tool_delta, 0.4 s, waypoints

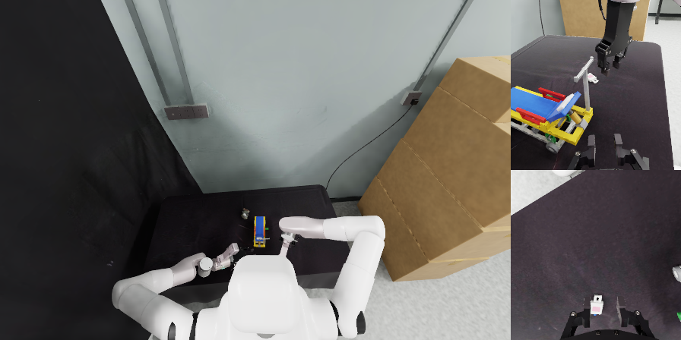R 146 1095 439, 4 99 12, -93 -1 37, 33. L -45 1090 390, 86 34 37, 40 0 -92, 24. Camera 1181, -2 74 67, 100 3 0

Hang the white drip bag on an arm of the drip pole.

R416490535505514515501 L500500500500500500501
